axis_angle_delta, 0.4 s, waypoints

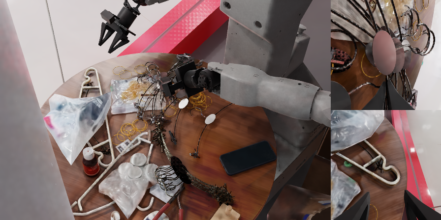R 405 -343 105, 82 -1 -57, 0 -100 0, 44. L 308 -108 38, -2 -72 -70, -23 -68 70, 2. Camera 1175 678 1459, -43 -41 -81, -70 72 0

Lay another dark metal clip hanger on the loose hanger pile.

right position: 0.0 0.0 0.0; rotation: -0.51 0.54 0.67 0.1; gripper: 4.4
left position: 0.0 -0.2 0.1; rotation: -0.83 -0.05 -0.56 0.2; gripper: 0.0
